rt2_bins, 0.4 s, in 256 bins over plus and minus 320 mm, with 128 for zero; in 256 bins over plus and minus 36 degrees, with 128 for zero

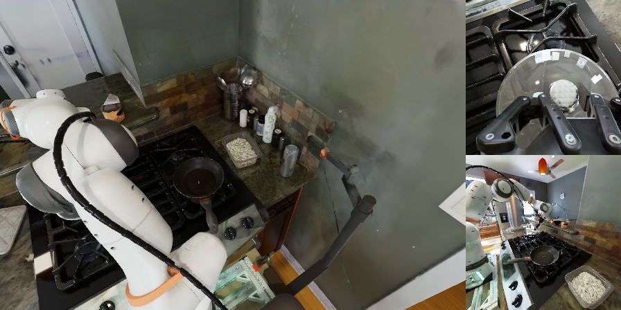R 536 178 147, -56 20 -80, 41 91 -6, 41. Camera -203 0 886, 57 -38 -73, -55 -84 0

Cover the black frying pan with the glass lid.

0 119 62 132 128 132 128 254
